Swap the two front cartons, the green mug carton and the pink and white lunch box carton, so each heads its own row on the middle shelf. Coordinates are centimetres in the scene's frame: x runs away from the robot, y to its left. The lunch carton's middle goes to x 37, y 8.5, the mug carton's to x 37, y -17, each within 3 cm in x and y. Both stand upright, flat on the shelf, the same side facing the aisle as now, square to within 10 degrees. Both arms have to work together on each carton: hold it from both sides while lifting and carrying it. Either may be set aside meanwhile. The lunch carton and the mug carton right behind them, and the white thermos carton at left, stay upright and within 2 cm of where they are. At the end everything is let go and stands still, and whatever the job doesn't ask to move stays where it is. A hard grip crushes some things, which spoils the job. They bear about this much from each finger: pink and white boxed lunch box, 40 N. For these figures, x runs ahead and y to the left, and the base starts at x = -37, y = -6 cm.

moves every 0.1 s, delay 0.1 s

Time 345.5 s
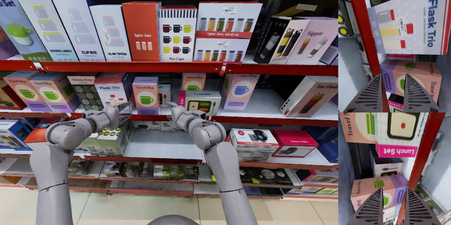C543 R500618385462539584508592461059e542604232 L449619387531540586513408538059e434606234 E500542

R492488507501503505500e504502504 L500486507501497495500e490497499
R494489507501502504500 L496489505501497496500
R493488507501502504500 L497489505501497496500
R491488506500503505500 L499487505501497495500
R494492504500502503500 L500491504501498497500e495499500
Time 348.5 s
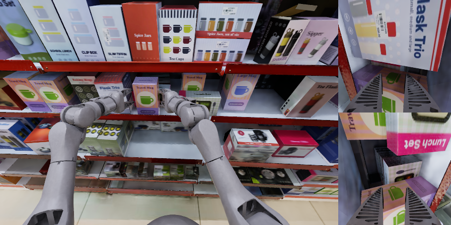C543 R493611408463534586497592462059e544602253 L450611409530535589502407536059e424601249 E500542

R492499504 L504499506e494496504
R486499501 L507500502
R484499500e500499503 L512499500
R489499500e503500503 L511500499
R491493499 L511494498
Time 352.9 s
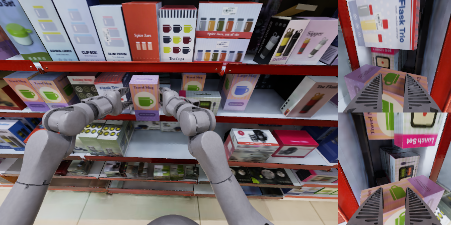C543 R493598387466533588496593463060e548605240 L454598389529534590502406535059e408593233 E500542

R493501486501499500500 L512502488
R493501485 L512502487e492494491
R495504484 L514505486e492493489
R496507484 L515509487500503499500
R497509485 L516510487500503499500
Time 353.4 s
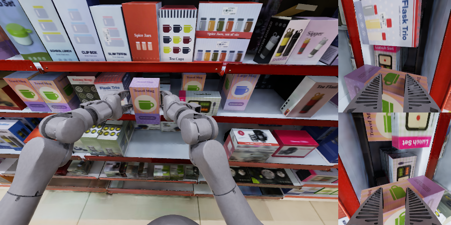C543 R494600382466532588495593464060e550606234 L456600384529534590502406535059e406591228 E500542

R495506488 L514507489
R496508491 L515509493
R497510493 L516511495
R497513494 L516514496
R496514494 L516514496
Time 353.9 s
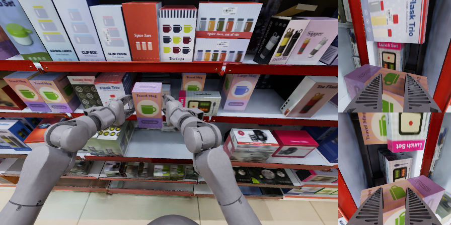C543 R497604380467532589495593464060e553607229 L458605381529534590502406535059e407592225 E500542

R497514494 L516515496
R497514494 L516515496
R497514494e501499490 L516515496
R497514494e500499490 L516514496
R494509494 L513510496
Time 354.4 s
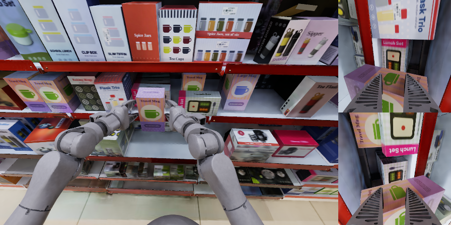C543 R501612379467532589496593464060e556607226 L462612381529534589502406535059e409593224 E500542

R494509494 L513510496
R495511495 L515512497
R497514495 L516515497
R497514495 L516514497
R496513495501498500500 L516514496
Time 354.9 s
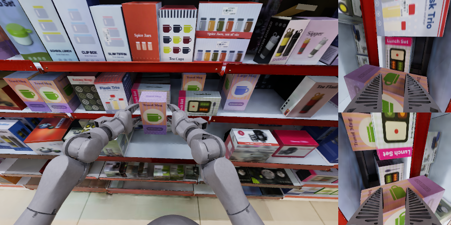C543 R503618379467532589495593464060e557607223 L465618381529534589502406535059e411594223 E500542

R496513495 L516514496
R497514495 L516515496501503500500
R497514495 L516514497
R494509494 L514510496
R494508495 L514509497
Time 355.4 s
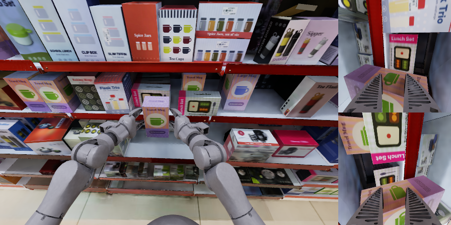C543 R506624378467532589496594465060e559607221 L467624380530533590502406534059e412595223 E500542

R496511495 L515511497
R497513495 L516514497
R496513495 L516514497
R496513495 L516514497
R497512495 L516513497
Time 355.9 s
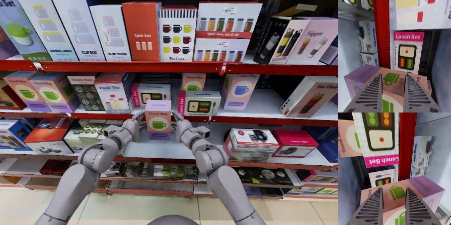C543 R508630378467532589496594465060e561607220 L470630380530533590502406534059e414596223 E500542

R497512495 L516513498e510506500
R497512495 L516513498e510506500
R495508496 L514509498
R495508496501497501500 L514509498
R496510496502497501500 L515510498502502499500
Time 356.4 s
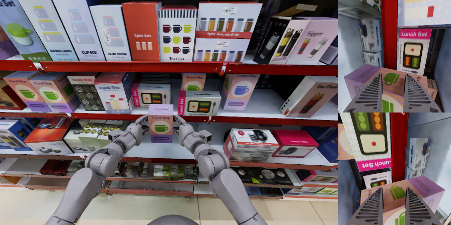C543 R511636378467532589496594465060e563607220 L473636380530533590502406534059e417598223 E500542

R497512496e498499496 L516513498
R496513495e496499496 L516514498
R496512495501498500500 L516513498
R496512496 L516512498501502500500
R496512496502498500500 L516513498
